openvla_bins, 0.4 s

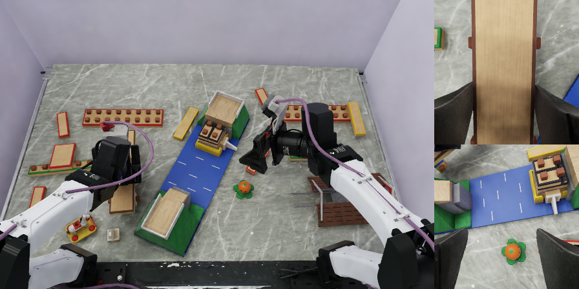R 83 12 910, -84 -13 53, 50 -58 64, 78. L -261 71 999, -8 -24 97, 100 -6 7, 64. Camera 974, 3 -52 -85

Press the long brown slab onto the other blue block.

128 128 128 128 128 128 229 149 96 79 122 133 140 68
